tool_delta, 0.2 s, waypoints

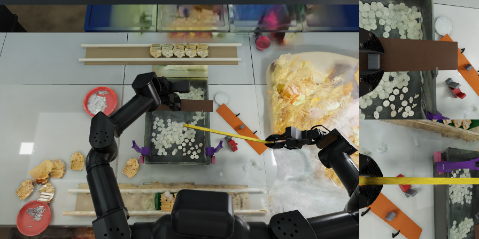R 436 1206 324, -62 78 10, 9 -5 99, 12. L -6 1157 502, 38 92 -1, -4 1 -100, 26. Camera 1389, 0 94 35, 100 0 0

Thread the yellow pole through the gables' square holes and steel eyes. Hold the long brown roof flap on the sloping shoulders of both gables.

R480485484498500501488 L514508472500501500474
